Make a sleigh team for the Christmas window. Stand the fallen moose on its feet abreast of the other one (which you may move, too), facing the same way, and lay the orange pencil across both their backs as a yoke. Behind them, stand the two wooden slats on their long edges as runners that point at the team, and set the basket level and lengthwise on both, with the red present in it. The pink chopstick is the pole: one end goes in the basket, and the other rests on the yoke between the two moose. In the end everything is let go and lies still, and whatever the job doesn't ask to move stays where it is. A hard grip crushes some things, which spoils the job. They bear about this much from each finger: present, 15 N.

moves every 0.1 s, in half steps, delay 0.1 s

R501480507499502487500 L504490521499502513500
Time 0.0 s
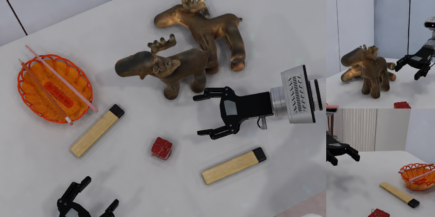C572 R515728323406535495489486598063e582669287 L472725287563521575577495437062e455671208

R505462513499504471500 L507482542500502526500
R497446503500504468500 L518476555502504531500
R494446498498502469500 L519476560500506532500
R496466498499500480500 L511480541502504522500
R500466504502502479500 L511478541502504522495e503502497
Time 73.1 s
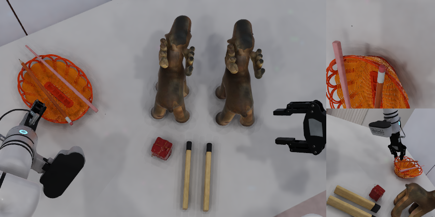C572 R549706311415549518489450586045e630658246 L433743332490577563440546435027e439649234

L503500503501500498494
L504498502500502500488
L500500500500500500488
L499498502500500500490
L499498502500500500493
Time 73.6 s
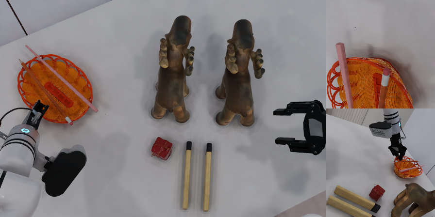C572 R549706311415549518489450586045e630658246 L434743333491577564441547435011e440649235

L499500502500500500494
L498500499499500502495
hold
hold
hold
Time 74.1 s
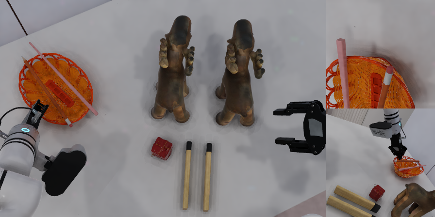C572 R549706311415549518489450586045e630658246 L433743333490577564440546435004e439649234

L500484500500500500504
L500466500
L506454490500506500500
L512452477499512502500
L523460466499516502500
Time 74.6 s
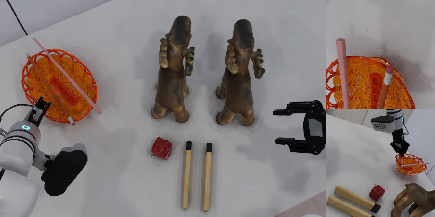C572 R549706311415549518489450586045e630658246 L437736332494577564438547437004e435646232

L530468458501520503500
L517484470499512502500e479496467
L517486468499510502500
L539478462500516500500
L528484473500512500500
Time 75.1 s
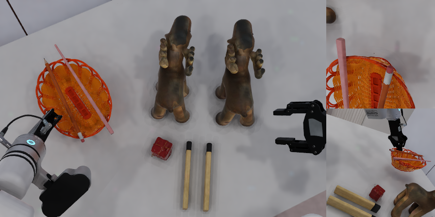C572 R549706311415549518489450586045e630658246 L448728322505576565428548449004e428643223

L520486472499510502500
L541480463499516502500
L530486474499512502500
L526488474499512502500
L543484464499516502500
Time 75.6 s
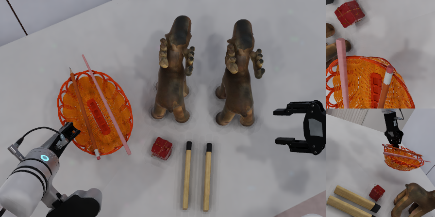C572 R549706311415549518489450586045e630658246 L456724316511576564423547457004e425640219

L532488474500510500500
L530492475499510502500
L546488467499516502500
L538490477500512500500
L531494478500512500500e500506489
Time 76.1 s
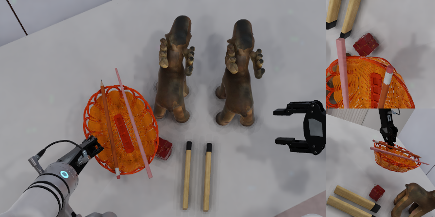C572 R549706311415549518489450586045e630658246 L467721309519576562418547467004e423639216

L547492470499518502500e500506489
L540494477498510499500
L543498481500512500500
L556500475502518501500
L545500480501514498500
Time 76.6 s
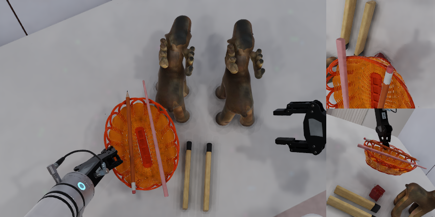C572 R549706311415549518489450586045e630658246 L478719303526577559414546478004e423640215

L543506485500514500500
L557510482500520500500
L548506489500516500500
L542510498500514500500
L545520497500518500500
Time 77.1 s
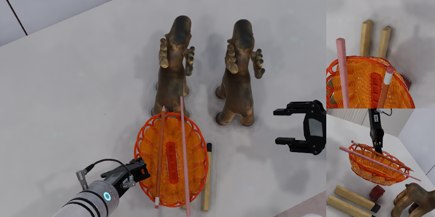C572 R549706311415549518489450586045e630658246 L490721299535577554412546490004e425641218

L543516496501516498500
L533514503501512498500
L529516503500510500500
L525512502500508500500e512512513
L522510500501508498500
